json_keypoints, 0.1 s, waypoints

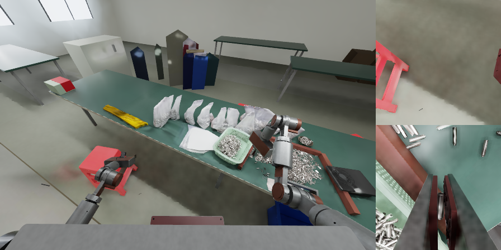R 534 -441 96, 0 0 -100, -96 -28 1, 4. L 560 425 13, 74 1 -67, 2 -100 1, 84. Base. Camera 63 -1 816, 72 0 -69, 0 -100 0
{"right": {"points": [534.9, -440.6, 215.5, 545.7, -437.8, 95.5, 522.8, -444.4, 95.6]}, "left": {"points": [471.0, 423.7, 92.8, 561.5, 372.8, 13.3, 559.1, 476.7, 12.0]}, "base": [0.0, 0.0, 0.000]}

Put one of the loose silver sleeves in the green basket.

{"right": {"points": [569.3, -373.3, 222.6, 578.5, -372.0, 102.5, 559.4, -377.9, 102.6]}, "left": {"points": [471.1, 423.9, 93.1, 561.5, 373.2, 13.4, 559.0, 477.1, 12.3]}}
